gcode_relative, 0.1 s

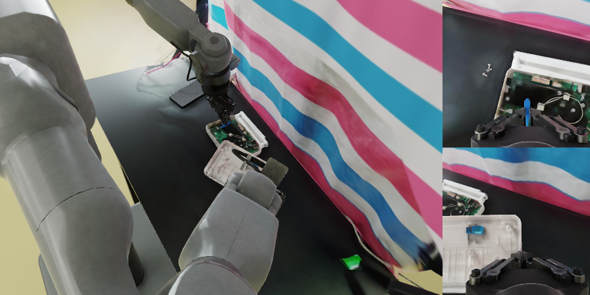R 403 -248 113, 49 39 -78, 46 -88 -15, 3. L 458 55 53, 17 3 -98, 20 -98 0, 8. Camera 53 -607 867, 32 55 -77, 86 -51 0

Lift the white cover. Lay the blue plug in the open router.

T1 G91 G1 X8.0 Y9.2 Z7.6 A2.5 B-2.6 C2.1 S0.0
T2 G91 G1 X4.7 Y-3.9 Z-5.8 A-0.2 B0.0 C-0.5 S0.0
